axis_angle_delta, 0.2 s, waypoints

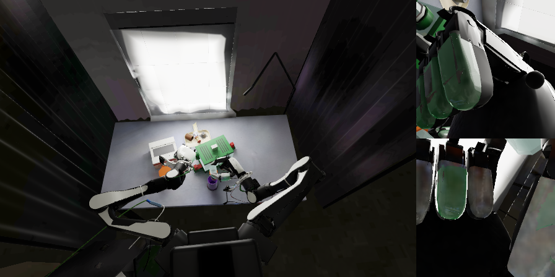R 300 -31 243, 6 91 41, -100 7 -1, 33, tips 47 100 70, 48 43 73, 23 73 8, 36 71 -7, 49 71 -22. L 353 123 212, -1 -8 -100, 93 -38 2, 48, tips 26 -110 77, 27 -35 81, 18 -73 13, 35 -70 1, 50 -70 -13. Camera -133 8 1280, 51 -2 -86, -9 -100 -2

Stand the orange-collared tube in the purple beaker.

right position: -0.2 0.4 -0.8; rotation: 1.00 0.07 0.07 1.4; gripper: 0.0; thumb: 0.0 0.0 0.0; little: 0.0 0.0 0.0
left position: 0.0 0.0 0.0; rotation: 0.59 -0.11 0.80 0.1; gripper: 5.3; thumb: 0.0 0.1 0.0; index: 0.0 -0.1 0.0; middle: 0.0 0.0 0.0
